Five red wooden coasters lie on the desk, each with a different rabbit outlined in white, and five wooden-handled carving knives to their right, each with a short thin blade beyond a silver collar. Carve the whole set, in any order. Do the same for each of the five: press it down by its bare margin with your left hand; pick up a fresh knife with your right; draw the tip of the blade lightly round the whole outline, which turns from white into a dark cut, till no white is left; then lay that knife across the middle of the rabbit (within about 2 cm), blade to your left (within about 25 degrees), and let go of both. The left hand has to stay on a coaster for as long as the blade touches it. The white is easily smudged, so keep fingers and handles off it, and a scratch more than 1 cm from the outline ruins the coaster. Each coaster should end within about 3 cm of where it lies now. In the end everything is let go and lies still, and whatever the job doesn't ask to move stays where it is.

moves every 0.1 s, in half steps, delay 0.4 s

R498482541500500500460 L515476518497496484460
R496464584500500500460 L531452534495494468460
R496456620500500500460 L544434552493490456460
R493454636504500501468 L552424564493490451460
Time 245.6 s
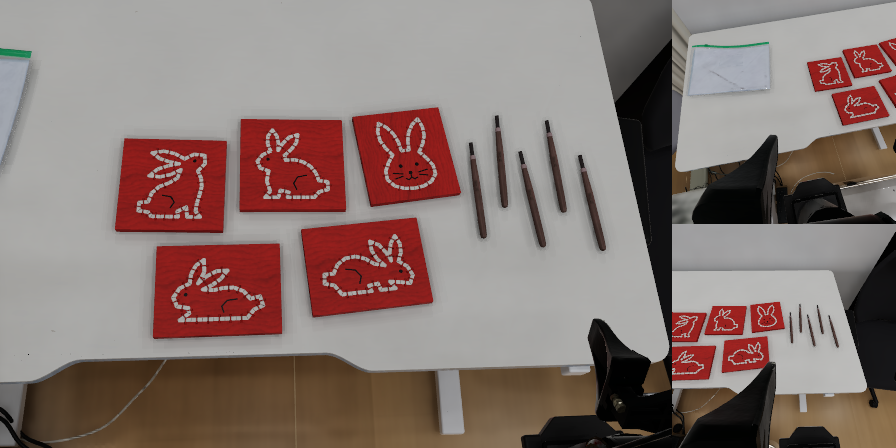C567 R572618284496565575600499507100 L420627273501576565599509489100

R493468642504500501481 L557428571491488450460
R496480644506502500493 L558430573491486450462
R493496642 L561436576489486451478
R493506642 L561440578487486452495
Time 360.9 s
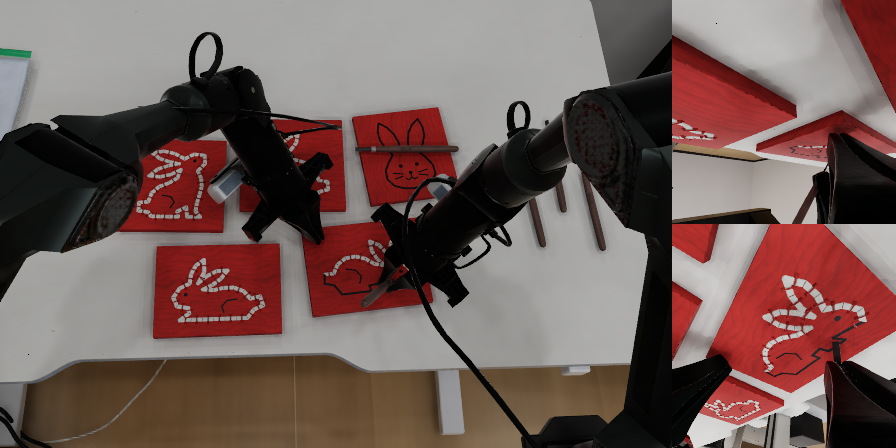C567 R535701319466592482569512429007 L512705328551571453568500574000

L498508501
L498508501
R501508497497500499493 L498508501
R501516497 L498508501
R502516495495502498493 L498508501
R506514492 L498508501
R509510488495502498493 L500508500
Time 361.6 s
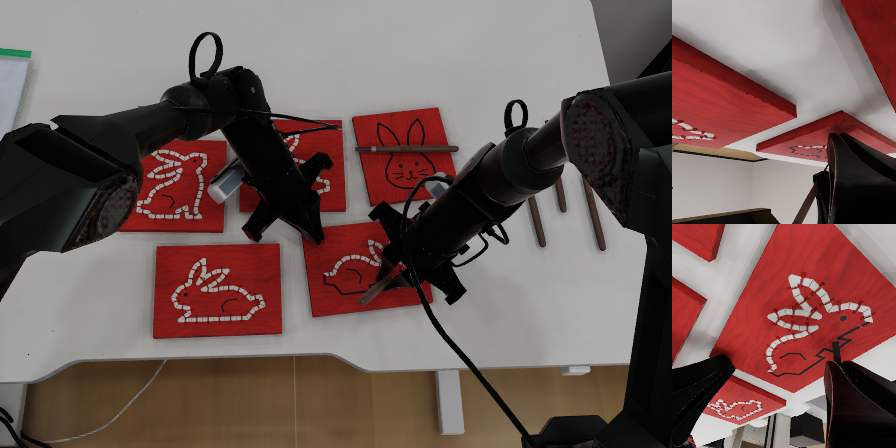C567 R535701320465592482570512429007 L512705328551571453568500574000

R513508483494502496493 L498508501
R514508480492502496493 L498508501
R514508478492502496493 L498508501
R515508476492502496493 L500508500
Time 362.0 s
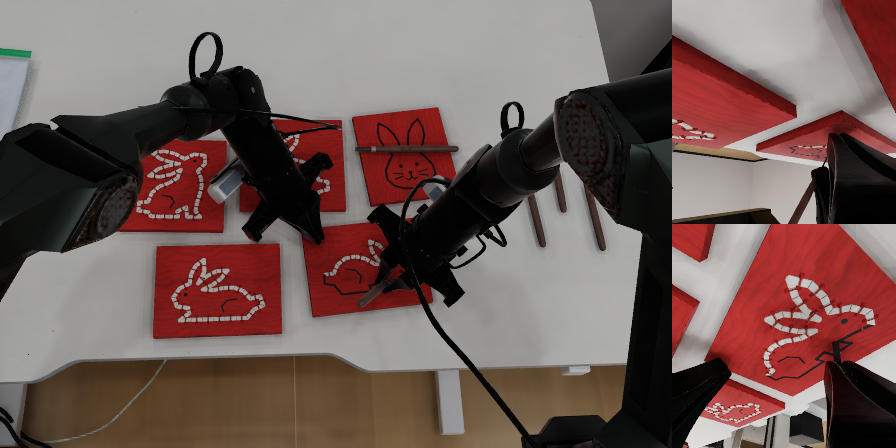C567 R535703319465592480569511429007 L512705328551571453568500574000

R517508475492502496493 L498508501
R517508477492502496493 L498508501
R515508478492502496493 L498508501
R515508478494502496493 L498508501
R514506480495502498493 L498508501
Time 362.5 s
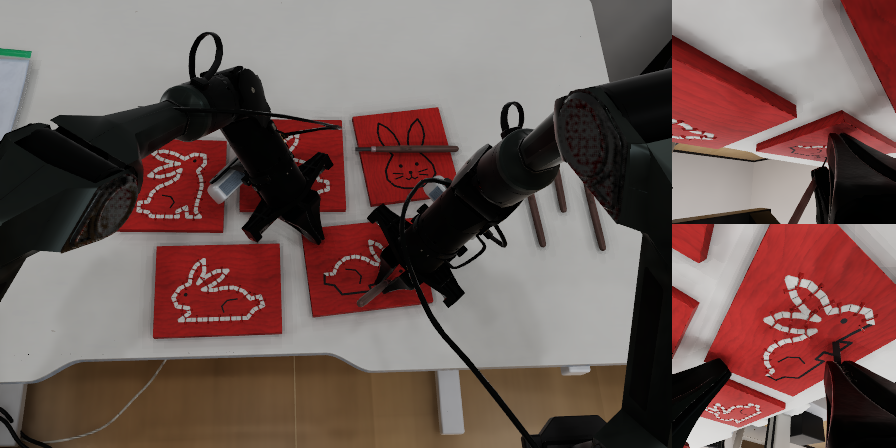C567 R535703319465592480569511428007 L512705328551571453568500574000

R513488483499500498493 L498508501
R512468487504500499493 L498508501
R496466495507496502493 L498508501
R478470516511492502493 L498508501
R459480523514488504493 L498508501
R449484522515484505493 L498508501
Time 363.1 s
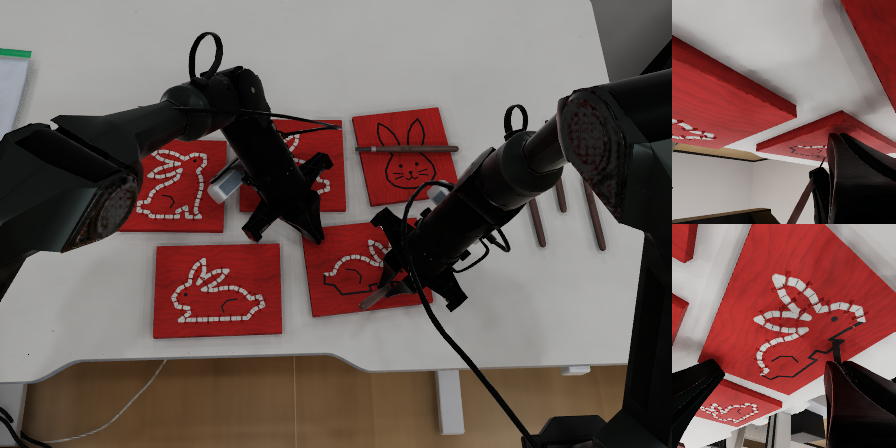C567 R536702316466591478568509428007 L512705328551571453568500574000

R451494528512484504493 L498508501
R458506532510488503493 L498508501
R471508527507494502493 L500508500
R483508517 L498508501
